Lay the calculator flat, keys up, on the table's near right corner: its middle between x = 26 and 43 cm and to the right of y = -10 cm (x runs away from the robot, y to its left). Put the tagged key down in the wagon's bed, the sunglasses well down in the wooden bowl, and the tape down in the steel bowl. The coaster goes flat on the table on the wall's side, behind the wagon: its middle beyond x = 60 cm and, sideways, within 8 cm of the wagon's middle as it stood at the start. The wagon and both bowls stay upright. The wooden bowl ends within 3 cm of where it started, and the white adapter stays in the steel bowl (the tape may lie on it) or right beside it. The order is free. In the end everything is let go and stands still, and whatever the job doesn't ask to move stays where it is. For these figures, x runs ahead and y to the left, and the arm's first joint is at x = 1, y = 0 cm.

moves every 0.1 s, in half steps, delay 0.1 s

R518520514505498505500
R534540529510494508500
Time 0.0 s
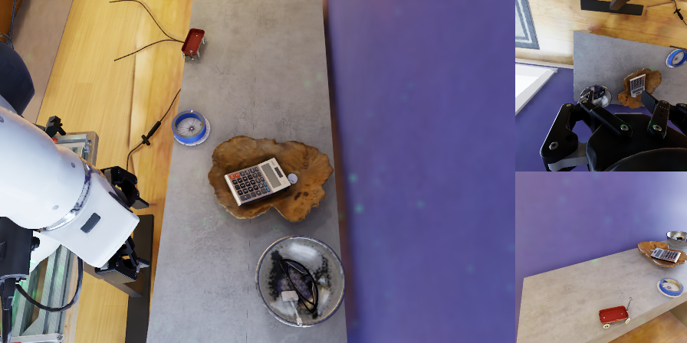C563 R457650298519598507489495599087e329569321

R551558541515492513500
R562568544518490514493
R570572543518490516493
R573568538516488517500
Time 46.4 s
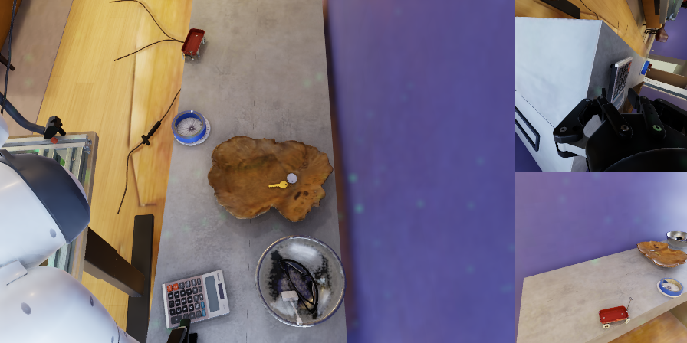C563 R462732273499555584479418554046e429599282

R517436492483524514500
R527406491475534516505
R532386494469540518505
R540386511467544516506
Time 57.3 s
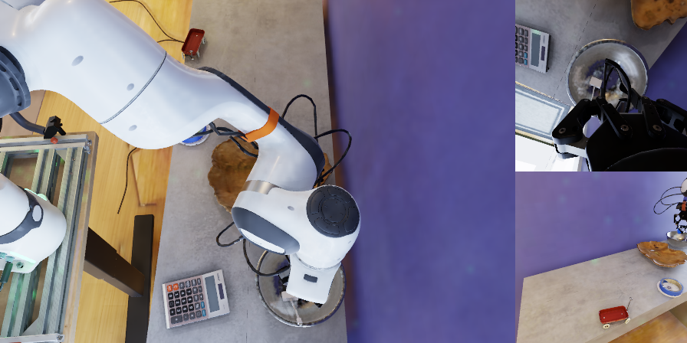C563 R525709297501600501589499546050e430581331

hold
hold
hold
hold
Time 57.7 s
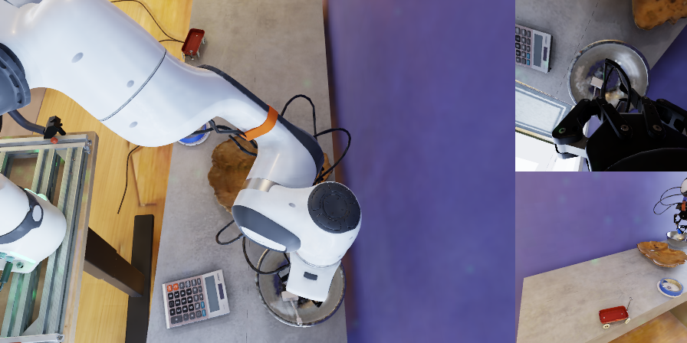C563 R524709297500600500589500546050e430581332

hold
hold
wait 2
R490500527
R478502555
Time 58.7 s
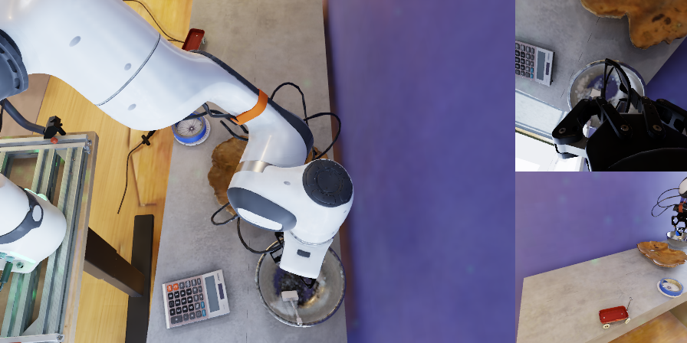C563 R521710307498600500589502546050e427579335

R462500573
R471498557
R470498563
R469498567
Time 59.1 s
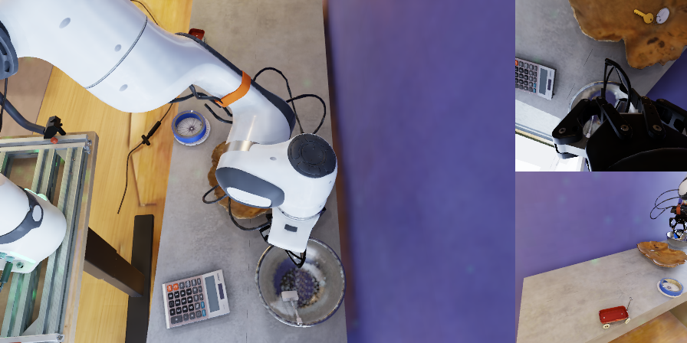C563 R516711318498600500589502546050e423576338

R465498576
R474498560
R473498564
R472500569
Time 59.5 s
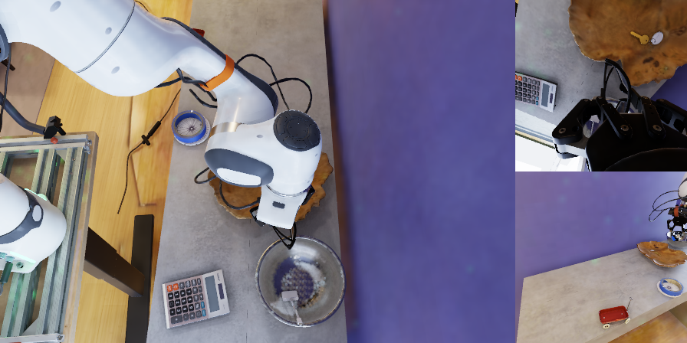C563 R512711328498600499589502546050e420574341

R466500580
R474500564502500493490
R472498569503498495490
R472498571
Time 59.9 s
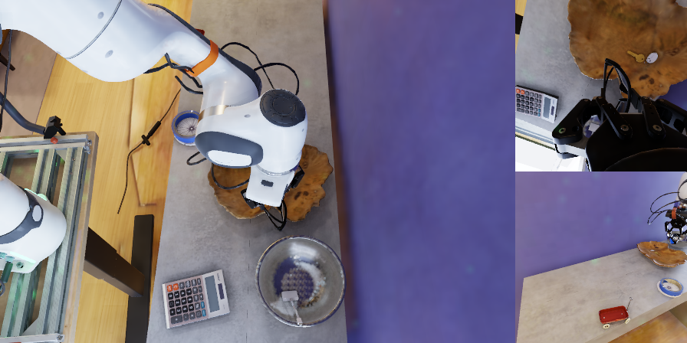C563 R507712339498600499589502546050e417573343

R468498580
R476498563502500493490
R474500568502500493490
R472500571
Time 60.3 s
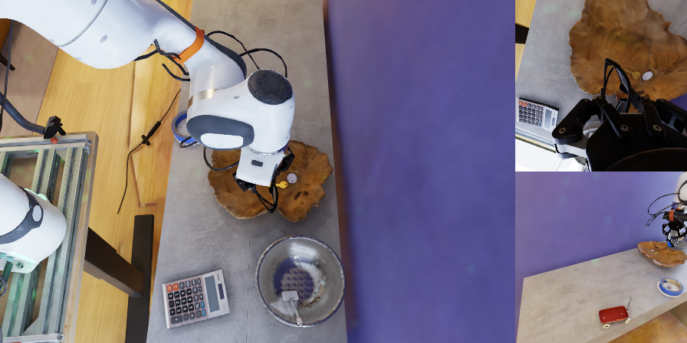C563 R503712349498600499588502547050e414571345

R469502582
R477500565
R478518563
R480532554
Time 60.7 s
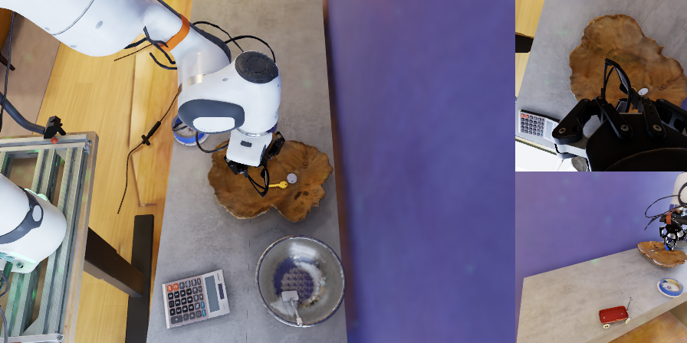C563 R498713360498600499588502547050e412571348

R482542552
R489540540
R498548527
R506550515
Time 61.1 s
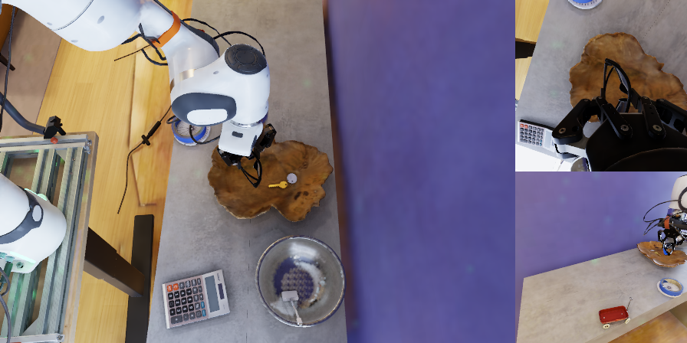C563 R494717366498600499588502548050e411571350

R510552506
R511548503
R513542503
R516536504
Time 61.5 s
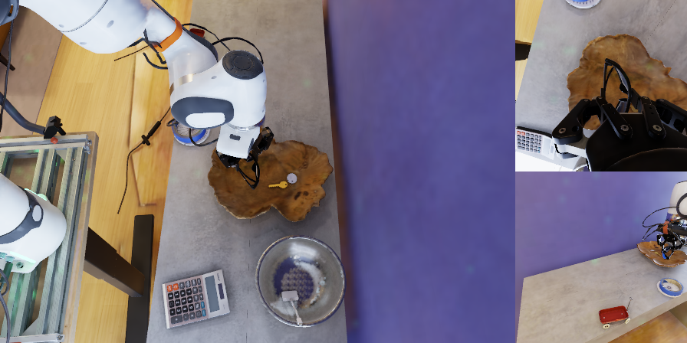C563 R493723367499600499589502546050e414574353

R517532504
R517532504
R520532505
R520530505
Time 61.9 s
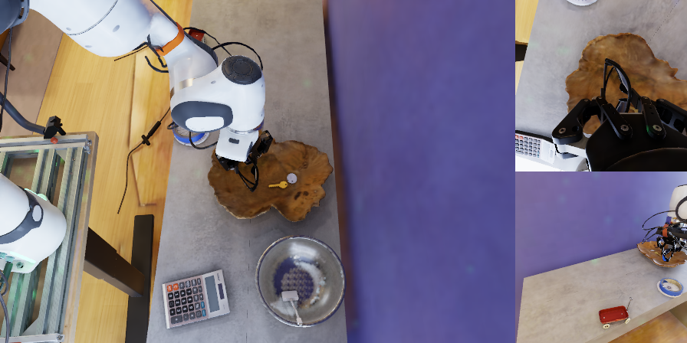C563 R493725367499600499589502546050e415575354

R520524505
R522518505
R522514505
R522514507
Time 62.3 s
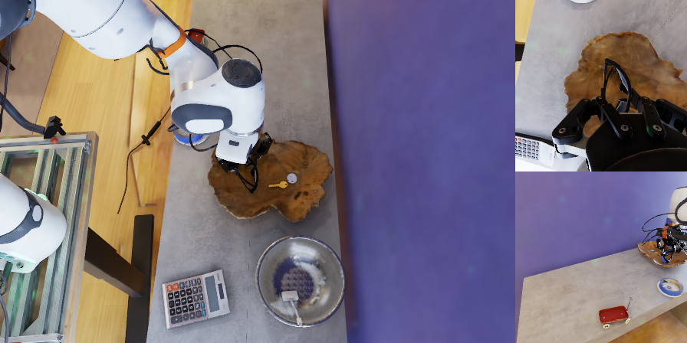C563 R493727367499600498589502546050e416576354

R520514507
R520514507
R520514505
R520514505
R520514505
R520514505
R520514505
R517512504
R513510501
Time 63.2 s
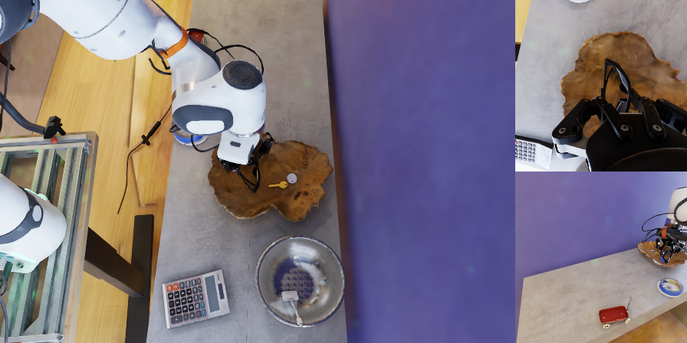C563 R494728367500600500589500546050e417577354

R507504502
R503500503
R501498504
hold
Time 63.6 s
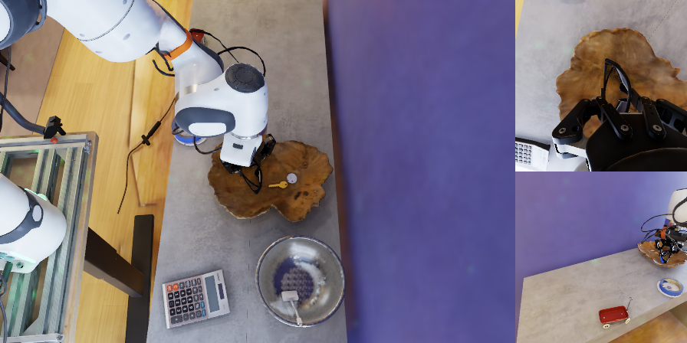C563 R495729367500600500589500546050e418578354

R500498502500500500520
R500498502500500500520
R500498502500500500520
R500498500500500500513
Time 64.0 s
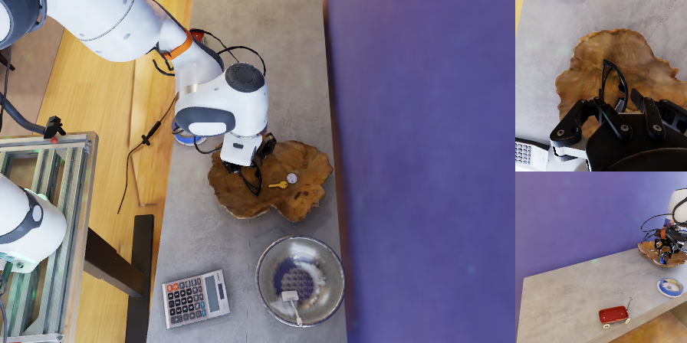C563 R495729368500600500589500547065e418578355

R498500500
hold
hold
hold
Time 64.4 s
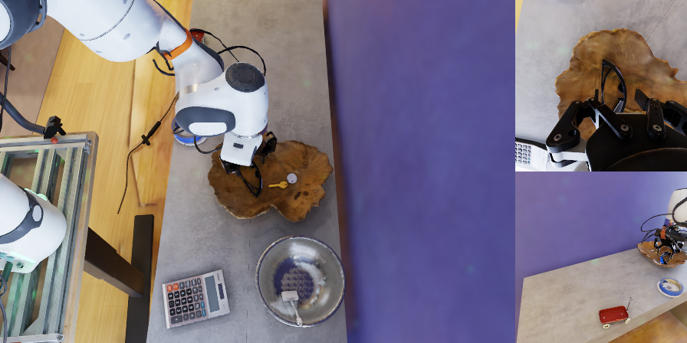C563 R495729368500600500589500547070e418577354

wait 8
R504456499500492498500
R507412496500484498500
R517408494499470494500
R518416491499460494500
R521444485496452493495
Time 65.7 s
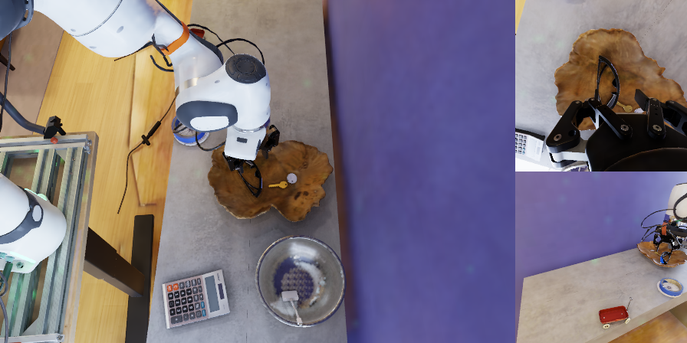C563 R499720368504600501583496556070e416575352

R521468478494450493495
R527484475494448493494
R537490474496448491500
R544490477496448491500
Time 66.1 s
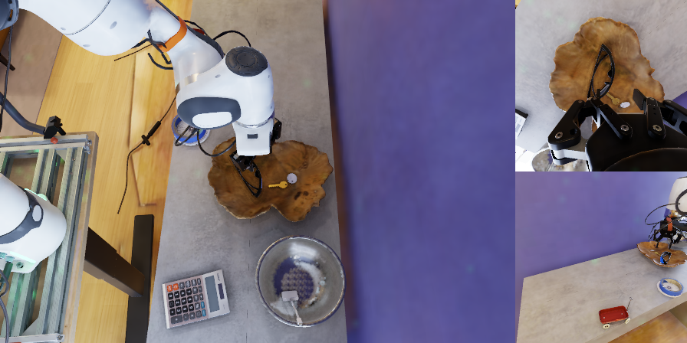C563 R502718366507600501569495572063e414573350

R551492479495446489500
R553494483495446489495
R556498484495446489495
R554502485495446489494
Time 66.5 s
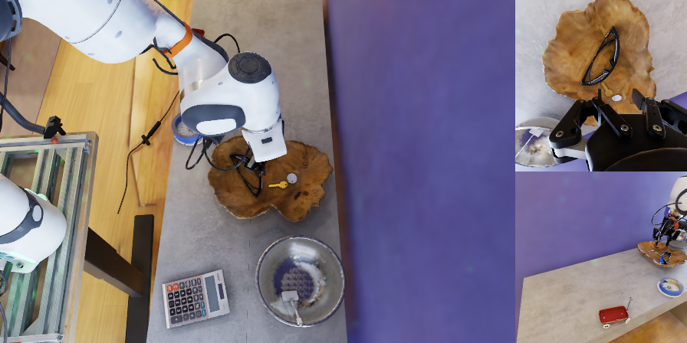C563 R508716364512599502548492588059e417574347

R554504485495446489500
R552506485495446489500
R548508486495448487500
R537506491496462491500
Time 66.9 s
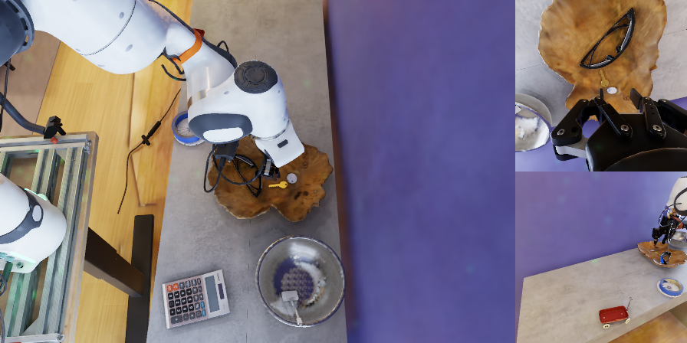C563 R515717362516598506520491598054e420575344

R529512493496470493496
R524514496497476495500
R522516499497478495500
R522518497497480495500
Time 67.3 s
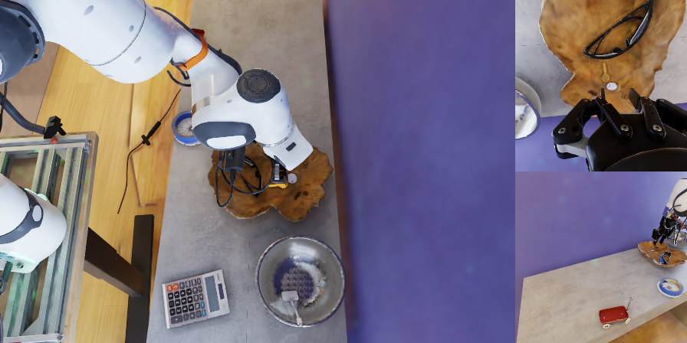C563 R517719361518598507507491599050e423577342

R522520497497480495500
R521520495497482495500
R519514495497486495500
R517508496497490497500
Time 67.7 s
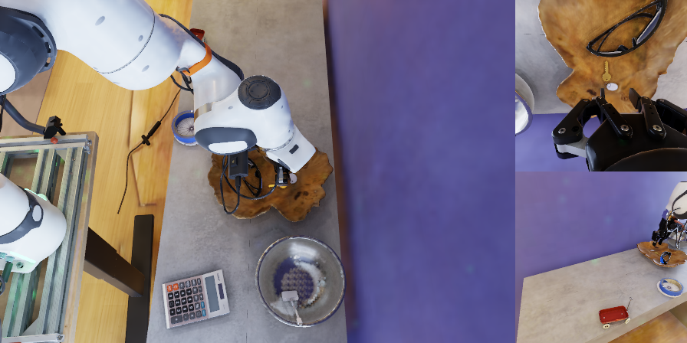C563 R518721361519598508499492600050e425579341

R516502498499492496500
R515500501500494498500
R512498499
R512498497
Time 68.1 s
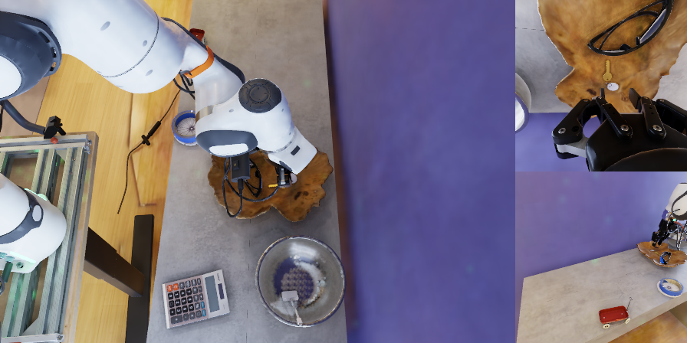C563 R519722361519598508498492600050e426579341

R512500497
R510500498
R510500500
R510500500
R510500500
R510500498
R510500498
R510500498
R508500498
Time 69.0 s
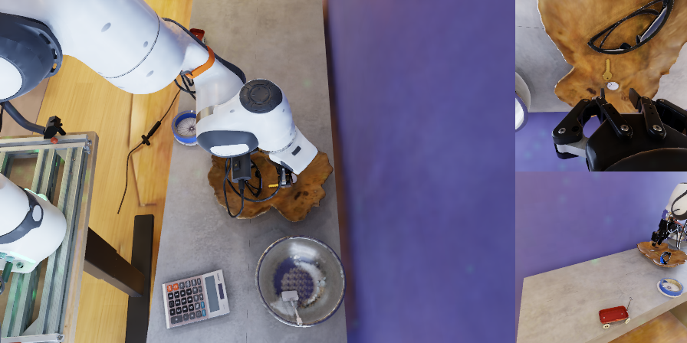C563 R519722361520598509497492600050e426579341

R508500498
R506500499
R506500499
R506500499
R505500497
R505500497
R505500497
R506500499
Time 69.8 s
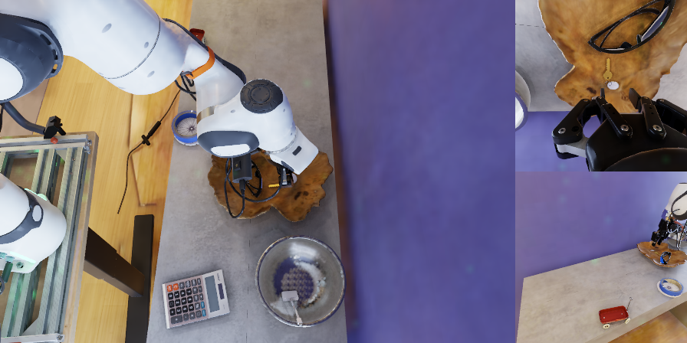C563 R520722360520598508497492600050e426580341

R504500499
R504500499
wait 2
R506516501
R508532500
R508532500
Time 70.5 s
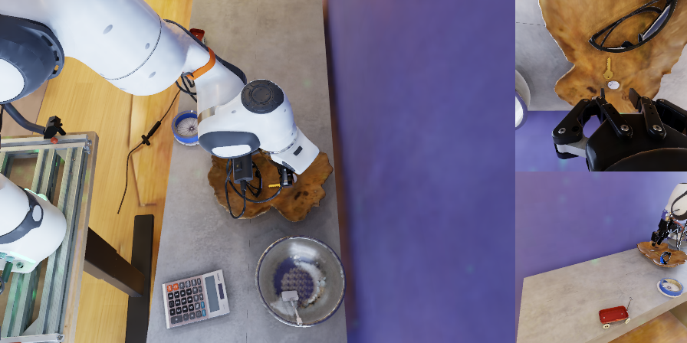C563 R520723360520598508496492600050e428581341

R511536502
R513534501
R513530503
R513526501
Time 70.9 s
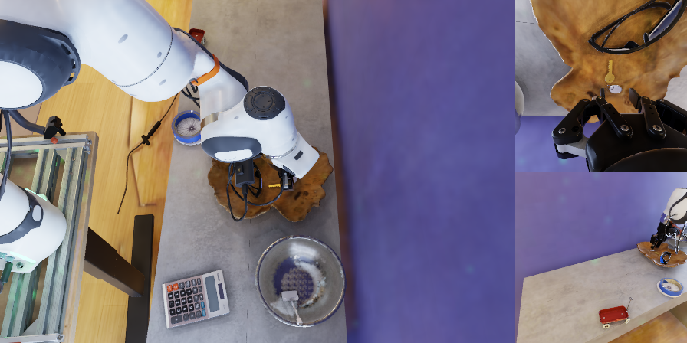C563 R521727360519598508496492600050e430583341

R511522502
R511518502
R509518502
R509518502
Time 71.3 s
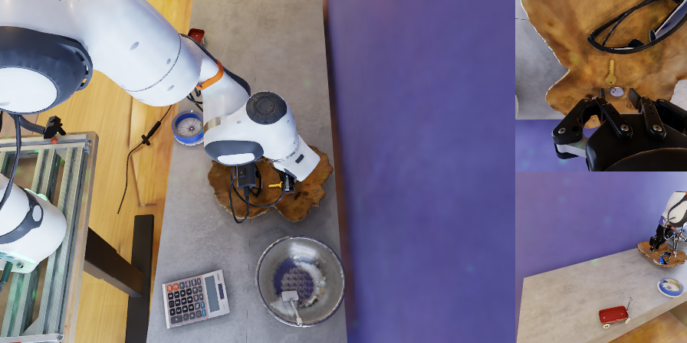C563 R522731361519598508496492600050e432586341

R509518502
R509512502
R506508501
R506506501
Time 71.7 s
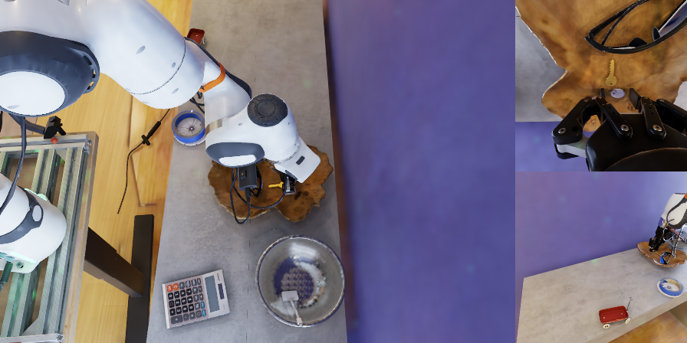C563 R522733361519598508496492600050e434587342

R504506499
R504506499
R504506499
R504506499
R504506499
R504506499
R504506499
R504506499
R503506497
R501506498
R501506498
R501506498
R501506498500500500460
R501506498500500500460
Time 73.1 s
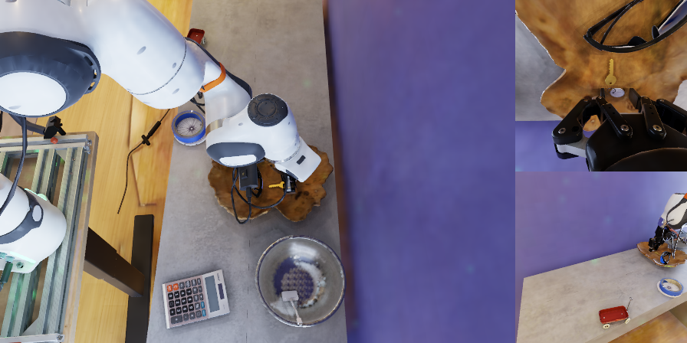C563 R523733361520598508496492600048e434587342

R500506498500500500460
R498506500500500500463
R498506500498500500468
R496506501498500500468
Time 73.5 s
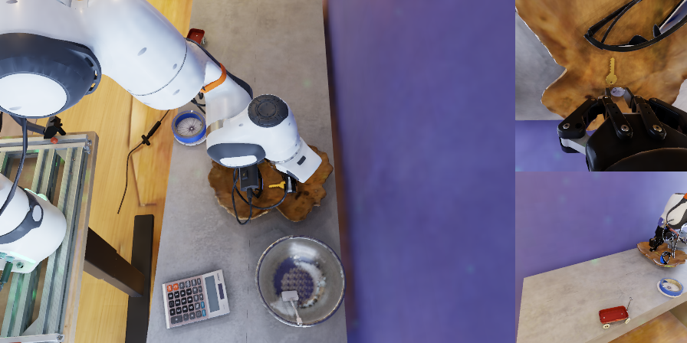C563 R523733361520598508496492600032e434588341

R496506501498500500468
R496506501
R496506501
R496506501
R496506501
R497480503
R497456505
R498430507
R496408507
R489390507
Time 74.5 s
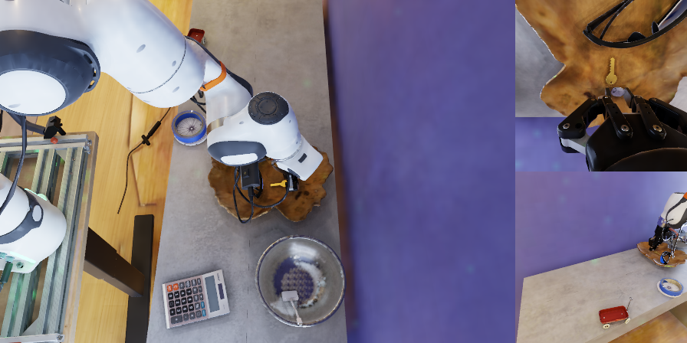C563 R524731362521597508495493600032e433587342

R483380504
R478404501
R472432496501504504490
R468458494499504504490
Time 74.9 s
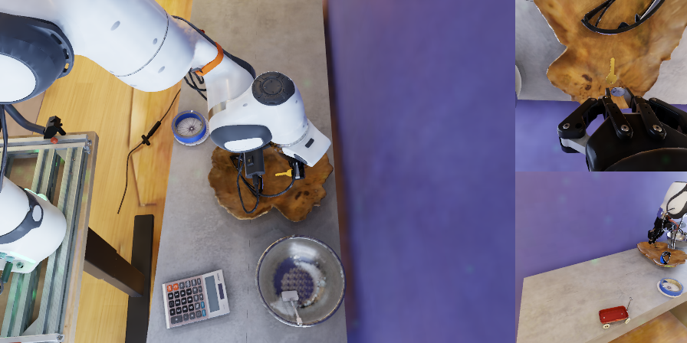C563 R527718363522597509494493600032e428581342

R465474492499504506490
R467478492499504506490
R471476493499504504490
R474474494499504504490
